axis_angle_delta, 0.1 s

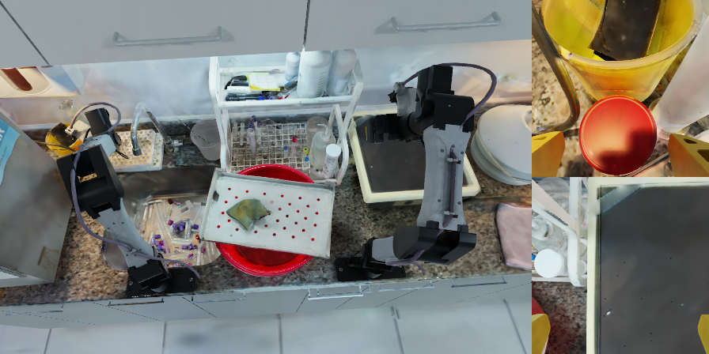R 274 -347 307, 47 3 -88, 1 -100 -3, 94. L 444 572 82, 33 71 -62, 90 -43 -2, 65. Camera -197 -5 967, 48 -1 -88, -6 -100 -2

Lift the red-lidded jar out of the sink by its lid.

right position: 0.0 0.0 0.0; rotation: -0.08 -0.91 0.41 0.1
left position: 0.1 0.1 -0.3; rotation: -0.79 -0.21 -0.57 0.3; gripper: 6.5
